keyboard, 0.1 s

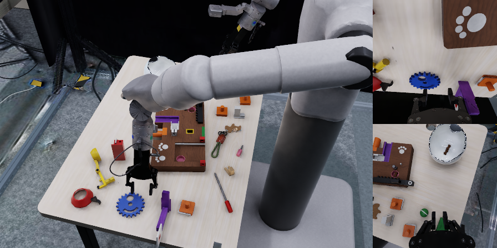R 138 832 1156, -49 87 -5, -11 0 99, 16. L -130 928 626, -6 90 -42, 100 3 -8, 47. Camera 984, 0 72 69, 100 0 0

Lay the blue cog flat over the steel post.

R> x1 L> a1 f3 w1 k1
